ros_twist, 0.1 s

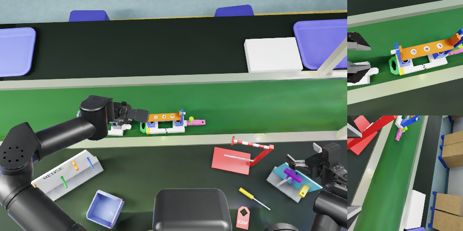R 354 -427 252, 75 33 -57, 40 -92 -1, 107. L 515 234 192, 29 -15 -94, -93 17 -31, 27. Camera 76 23 1252, 38 2 -92, 1 -100 -2

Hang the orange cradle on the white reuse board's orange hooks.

right_twist: {linear: {x: 0.000, y: 0.000, z: 0.000}, angular: {x: 0.00, y: 0.00, z: 0.00}}
right_gripper: {position: 0.107}
left_twist: {linear: {x: -0.014, y: -0.145, z: -0.039}, angular: {x: -0.09, y: -0.57, z: -0.17}}
left_gripper: {position: 0.026}
